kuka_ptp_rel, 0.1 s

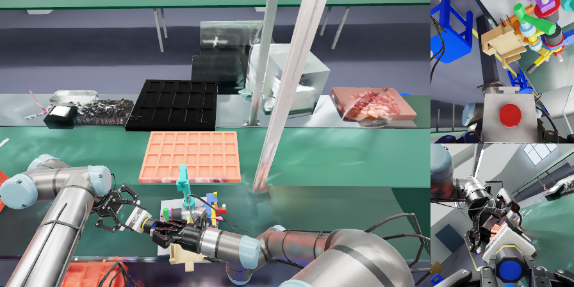R joints 124 -78 142 -233 -48 214, 221 219 289, 24 96 -13, 71 -27 -65, 37. L joints 99 -109 119 -63 -142 -215, 235 263 302, -24 -84 -49, 91 -36 18, 61. Camera -59 10 974, 68 4 -73, 5 -100 0

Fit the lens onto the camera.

R: PTP_REL {A1 -0.21, A2 0.26, A3 0.06, A4 -0.65, A5 0.12, A6 2.41}
R: GRIP(0.0)
L: GRIP(20.6)
